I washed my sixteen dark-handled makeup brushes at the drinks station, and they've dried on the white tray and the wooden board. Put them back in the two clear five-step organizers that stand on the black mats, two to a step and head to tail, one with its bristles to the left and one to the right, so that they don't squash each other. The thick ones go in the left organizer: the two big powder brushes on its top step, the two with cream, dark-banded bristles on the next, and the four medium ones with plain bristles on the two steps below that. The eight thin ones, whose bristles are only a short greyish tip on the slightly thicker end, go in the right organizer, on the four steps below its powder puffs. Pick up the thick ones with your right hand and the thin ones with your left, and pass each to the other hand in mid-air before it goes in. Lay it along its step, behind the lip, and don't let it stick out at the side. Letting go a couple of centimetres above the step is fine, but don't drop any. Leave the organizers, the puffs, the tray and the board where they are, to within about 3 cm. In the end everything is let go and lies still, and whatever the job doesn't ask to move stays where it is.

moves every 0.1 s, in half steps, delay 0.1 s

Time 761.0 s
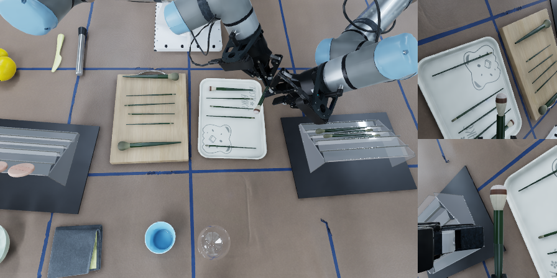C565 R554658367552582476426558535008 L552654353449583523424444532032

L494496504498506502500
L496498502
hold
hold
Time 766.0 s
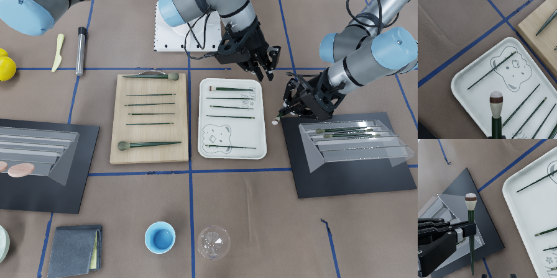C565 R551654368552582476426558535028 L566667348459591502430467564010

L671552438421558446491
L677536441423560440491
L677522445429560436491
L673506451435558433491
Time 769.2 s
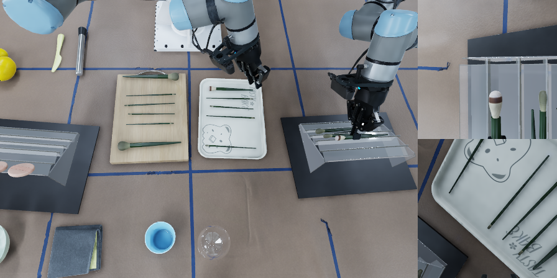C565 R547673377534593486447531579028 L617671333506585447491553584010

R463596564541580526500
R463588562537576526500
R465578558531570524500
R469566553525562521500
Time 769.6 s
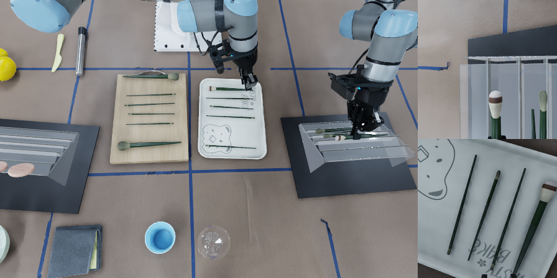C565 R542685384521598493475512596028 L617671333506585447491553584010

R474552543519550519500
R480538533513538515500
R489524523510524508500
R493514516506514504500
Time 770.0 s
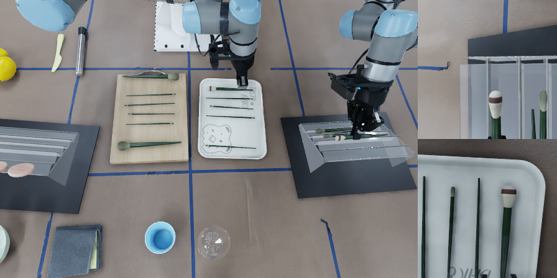C565 R539692389512599498496502600028 L617671333506585447491553584010

R498506510504506502500
R500504508
R500502506
R502500504
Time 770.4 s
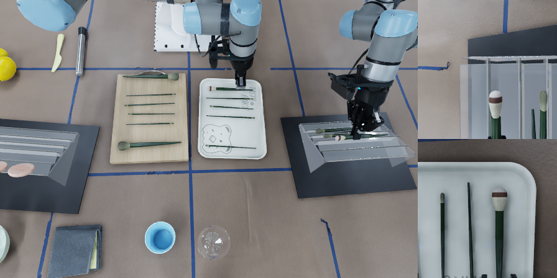C565 R538693390511599500500500600028 L617671333506585447491553584010

R502500504
hold
hold
hold
hold
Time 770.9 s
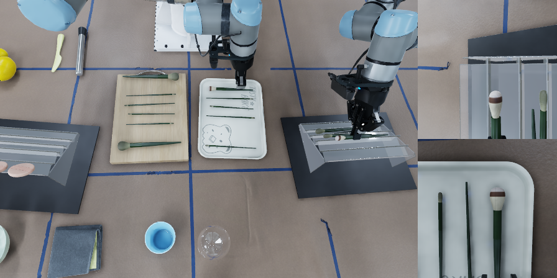C565 R538693390510599500500500600028 L617671332506585447491553584010

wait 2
R500512500500500500493 L502512498
R500524500500500500493 L504522496
R502524500500500500493 L504522496
R502528500 L504526494
R502530500 L502528494
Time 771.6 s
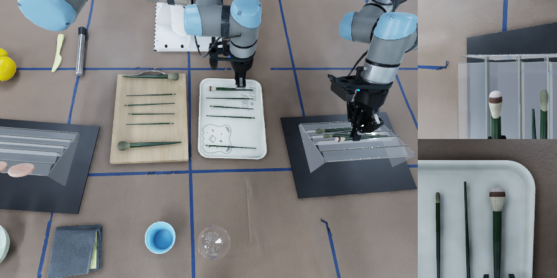C565 R538695391510599500500500600023 L618673332506585447491553584010

R502526500 L502526494
R502524500 L500522496
R502518500 L500520496
R502512500 L500514498
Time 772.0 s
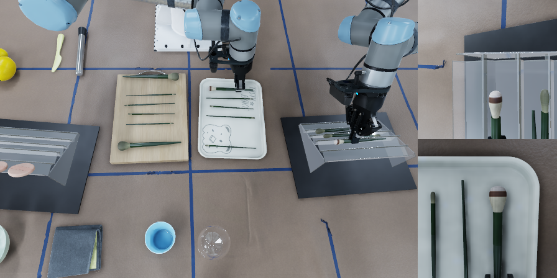C565 R538698391510599500500500600021 L618676331506585447491553584010

R502508500 L500510498
R502504500 L498506500500500502514
hold
R500500500500502500478
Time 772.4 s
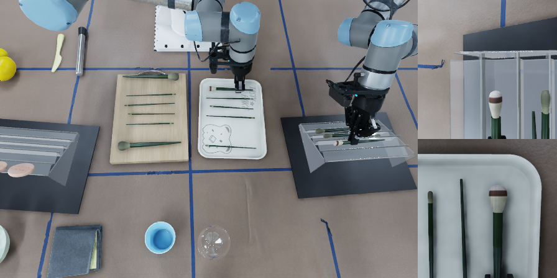C565 R539699391510599500500500600021 L619677331506585447491553584010

R500500500500502500478
R500500500500502500478 L498494502
L500488504500500500490
R500500500500500500487 L500482506500500500491
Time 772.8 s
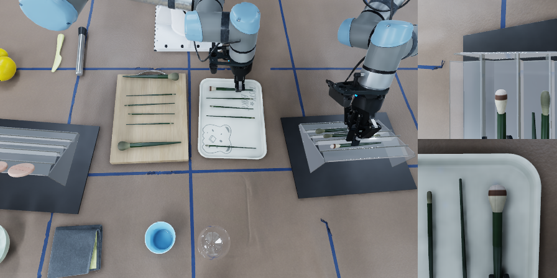C565 R539700391510599500501500600010 L618677331505585447491553584023

R500500500500500500492 L502482506500500500491
R500488500500500500492 L502476506
R500478500500500500492 L502470508500500498495
R500468500 L502466508
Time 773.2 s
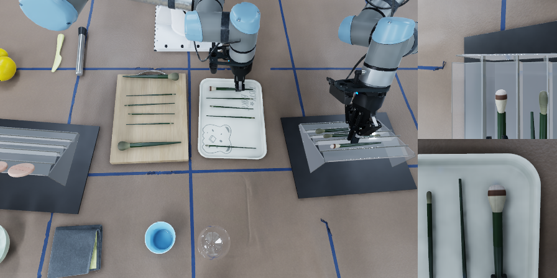C565 R539699391510599500501500600008 L618675332505585447491553584014

R500460498 L502462510
R498466498 L502466508500500500518
R498470496 L502472506500500500518
R498480496 L502480504500500500518
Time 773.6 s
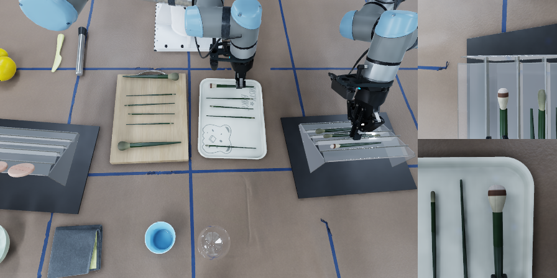C565 R539696391510599500501500600008 L618671333505585447491553584014

R498488496 L504488502500500500518
R498492496 L504492502500500500511
R498496496 L504496500
R498498496 L502496500
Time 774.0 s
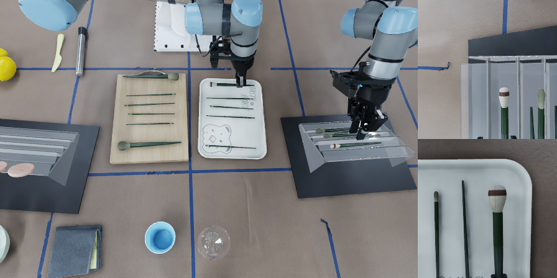C565 R539694391510599500501500600008 L618670333505585447491553584032

hold
hold
hold
hold
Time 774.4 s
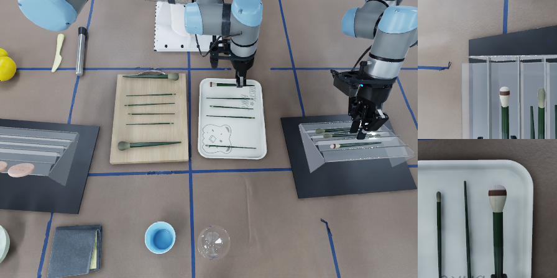C565 R539693390510599500501500600008 L618669333505585447491553584032

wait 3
L492500502502494504500
L484500503503488512500
L472498507507482520500
L457496510511474529500
L447494513514466537500
L435490517518458543500
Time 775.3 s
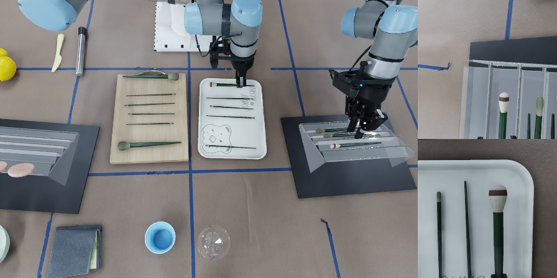C565 R539693390510599500501500600008 L615669334503586450481550585032

L425486520522450549500
L417482526525444553500
L410478530529440556500
L404472533533434558500
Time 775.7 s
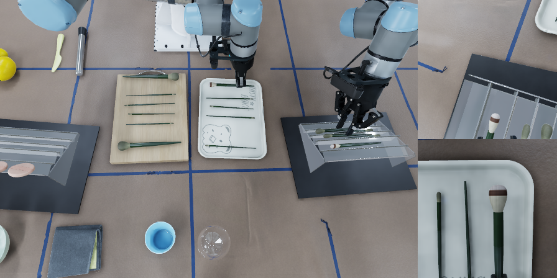C565 R539694390510599500501500600008 L607668337494590457456536582032

L402468535537432556500
L400462539541430556500
L398456541543428554500
L400452543547428552500
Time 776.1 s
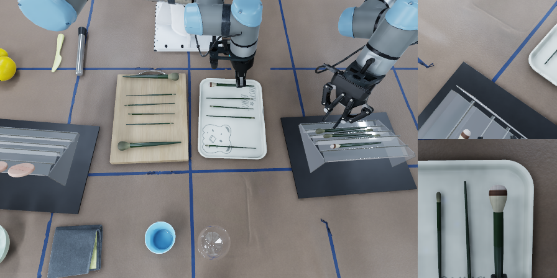C565 R539694390510599500501500600008 L595664341483593468429511569032

L402448545550428549500
L406444545550432545500
L412442546550434541500
L418442544550438535500
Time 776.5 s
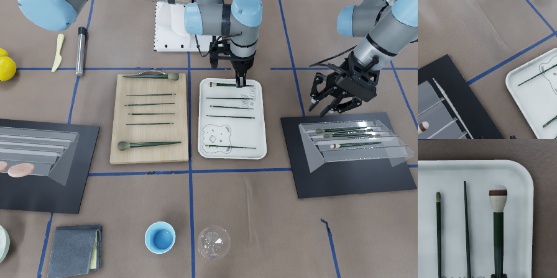C565 R539694391510599500501500600008 L584658346471594480412482544032

L424442542549444530500
L432444541545450526500
L442450535541456522500
L450456532535462518500
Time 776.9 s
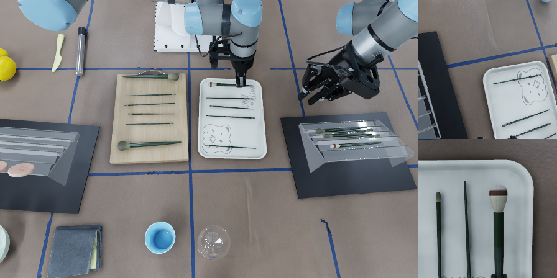C565 R539694391510599500501500600008 L574652351462592490408464517032

L461464524529470513500
L471472519522478509500
L481482511514486507500
L490488507508492504500
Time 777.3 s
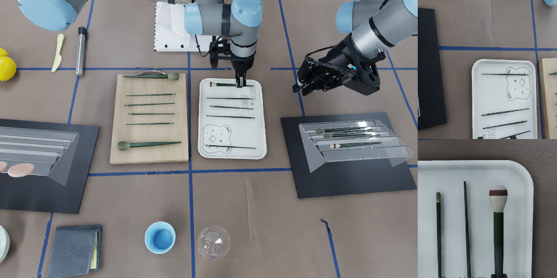C565 R539694391510599500501500600008 L569647355457590497410457499032

L494494504504496502500
L496496502
hold
hold
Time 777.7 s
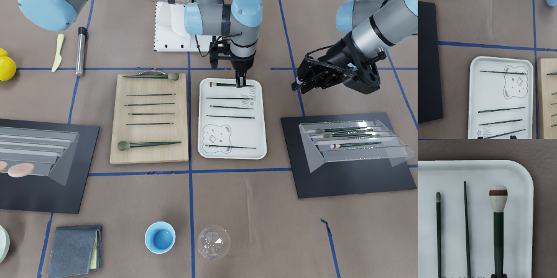C565 R539694391510599500501500600008 L569647355456590498410456496032

hold
R502498500500498498492
R508494496500492496492
R518486491498482492492
R529478481499470486492
R541468472497458480492
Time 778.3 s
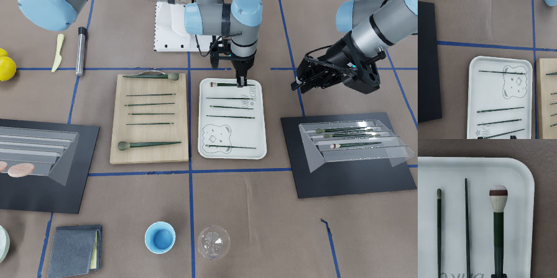C565 R540693391512599500498500600008 L568646355456590498410456496032

R552458465495448474492
R562446459492436470492
R570436453488428463492
R575426450484420461492
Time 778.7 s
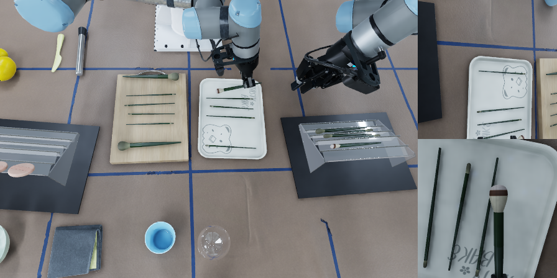C565 R545689387521598502478503597008 L568646355456590498410456496032

R575416448478414457492
R575408446474408455492
R571402445468406452492
R567396445462404452492
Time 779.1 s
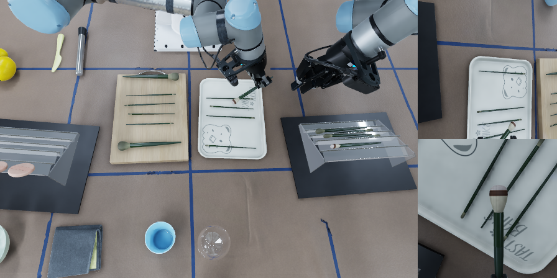C565 R554679381537593505447516583008 L568646355456590498410456496032

R561394447458406452492
R553392449454408452492
R546394452452412454492
R538398458452418456492
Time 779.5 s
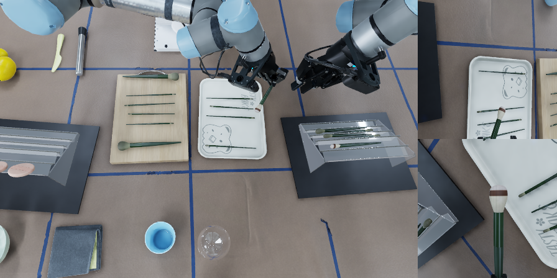C565 R561667375552585509425541552008 L568646355456590498410456496032

R532404462454426460492
R526414467456434462492
R519424473462444468492
R513438477467456474492
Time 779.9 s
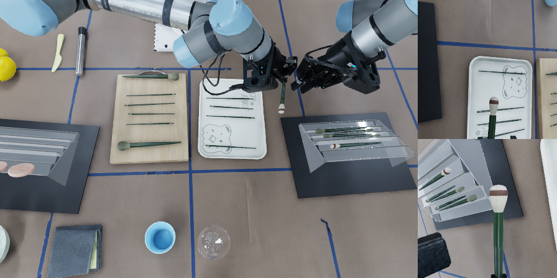C565 R565656371563577512423561518008 L568646355456590498410456496032

R509454482477468481492
R507470488485480487492
R504482492490490494492
R502490494494494496492
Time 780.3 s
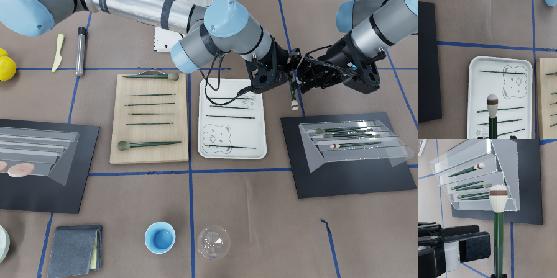C565 R567650369568572514427569499008 L568646355456590498410456496032

R502494496
R502494496
R502496496
hold
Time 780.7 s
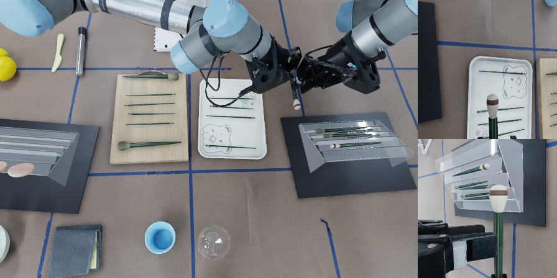C565 R567649368569571514428570496008 L568646355456590498410456496032

hold
hold
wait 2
L498508502500500500492
L496514502500500500492
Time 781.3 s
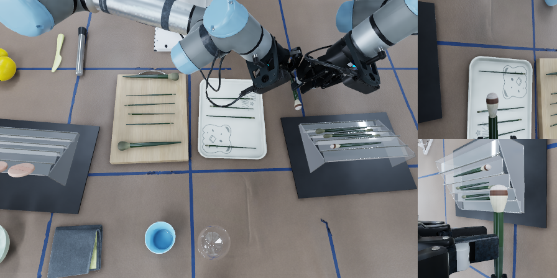C565 R567649368569571514428570496008 L568646355456590498410456496032

L494518504500500500492
L492522506
L492522506
L494520506
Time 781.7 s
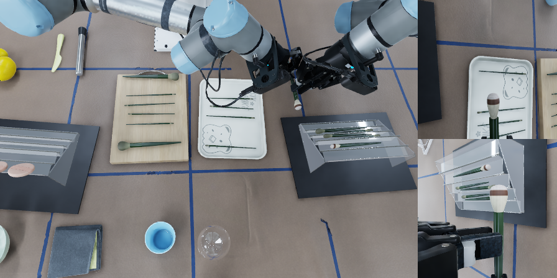C565 R567649368569571514428570496008 L568648356456590498410456496024

L494516506
L496512504
L496508502500500500476
L498506502500500500476
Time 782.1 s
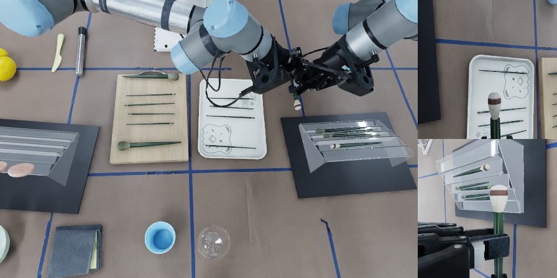C565 R567649368569571514428570496008 L567650356456590498410456496024

L498504502500500500476
hold
R500500502500500500521 L500502502500500500484
R500500502500500500521 L500502502502500500490
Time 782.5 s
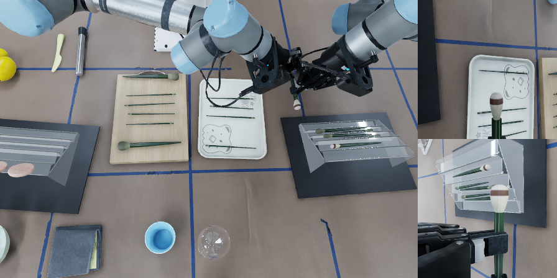C565 R567649368569571514428570497008 L567650356456590497410456496010

R500500502500500500521 L500502502502500500490
R500500502500500500521 L500500500502500500490
R492494500500500500516 L502494500
R486488497 L504486500
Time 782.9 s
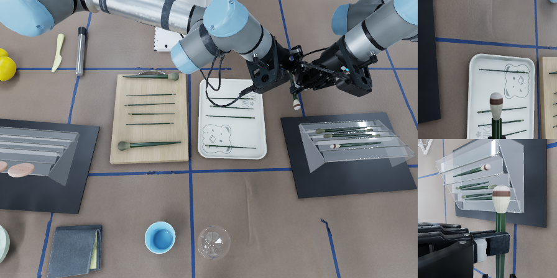C565 R567649368569571514428570496028 L567650356456590498410456496010

R478480495 L510474498
R472474493 L512464499
R475478489 L512468499
R480484491 L510476498
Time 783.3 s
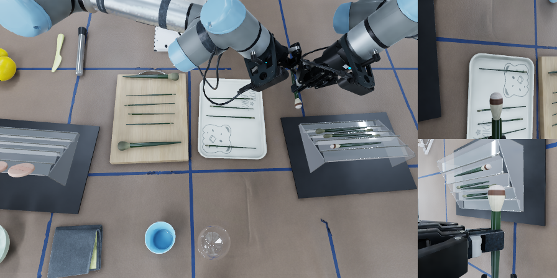C565 R565647368569571514428570496029 L568648357456590499410456495010

R488492493 L506484498
R492496494 L504490498
R496498494 L502494498
R496500496 L502496498
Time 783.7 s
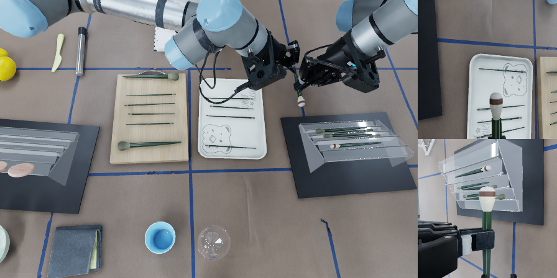C565 R564645368569571514428570496029 L568646357456590499410456495010

R498500496
hold
hold
hold
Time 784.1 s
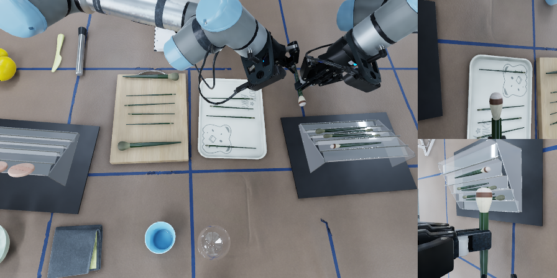C565 R563645367569571514428570496029 L569646356456590498410456496010

hold
L502504498500498500491
L512510493502490498491
L529520481506476494490
L552530471510460491490
L574540460515442487490
L597550451517426485490
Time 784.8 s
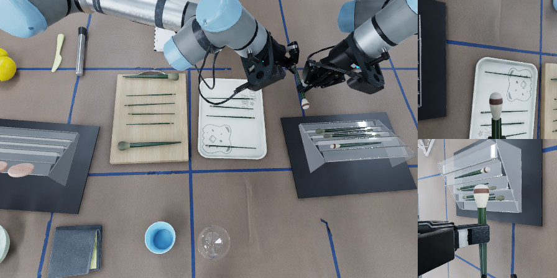C565 R563645367569572514428569497029 L572648355458591496410458487010

L617558444519414483490
L635564441519402483490
L651568439519392481490
L665570442517386481490
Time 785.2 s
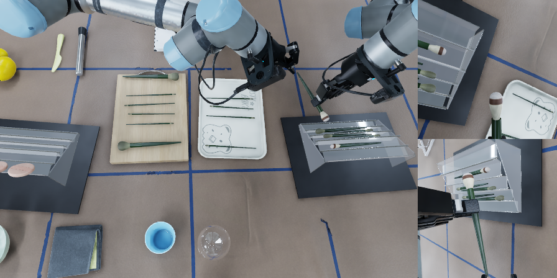C565 R563645367568572514428569497029 L584654348466594491418466455010

L675570447515382483490
L681566451513382483490
L680562457511384485490
L676556465507388486490
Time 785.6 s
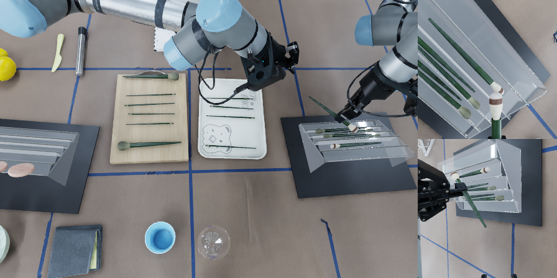C565 R563645367569572514428569497029 L605662341480597484447476419010

L668550472505394486490
L655544480503404488490
L637536485500418490490
L613528490498434492490
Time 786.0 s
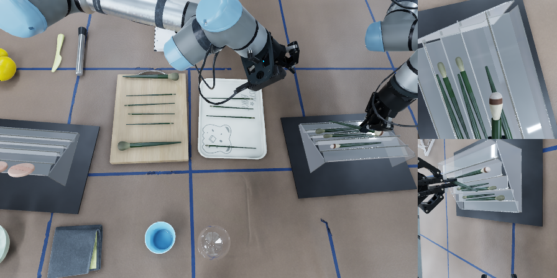C565 R563645367569571514428570496029 L625668338494598481486480403010

L582520494498452494490
L554512497498468496490
L532508498500482498490
L516504499500490498490
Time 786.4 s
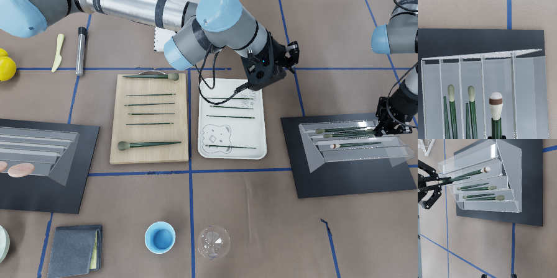C565 R563645367569571514428570496029 L636671337501598479507479402010

L508504500
L504502500
hold
hold
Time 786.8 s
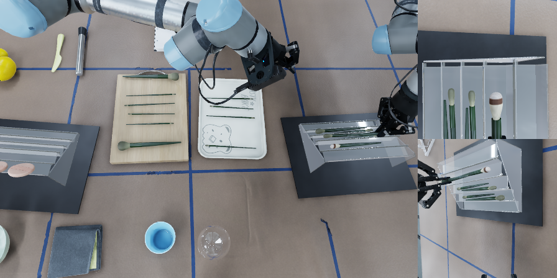C565 R563645367569571514428570496029 L637671336502598479510479403010

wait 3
R496504500502502502500
R486516503506508504500
R471532511513516511500
R451556518521528517500
R429578524529540525500
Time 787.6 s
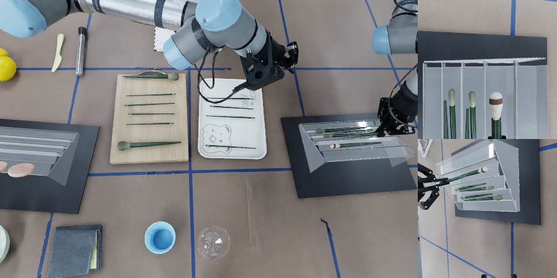C565 R562646368568572513427568500029 L637672336502598479510479403010

R408596533534550532500
R386612540538560538500
R363622549542570544500
R341628556544578548500
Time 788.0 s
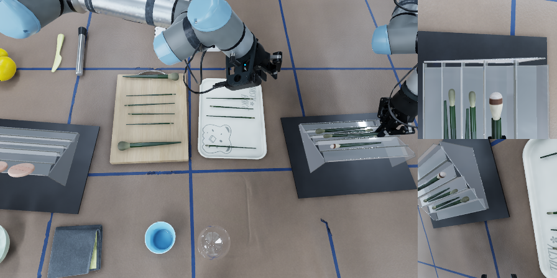C565 R552656371561578511422558523029 L637672337502598479510479403010

R323630563543584552500
R304628568541590554500
R290620572537594554500
R280610573531596556500
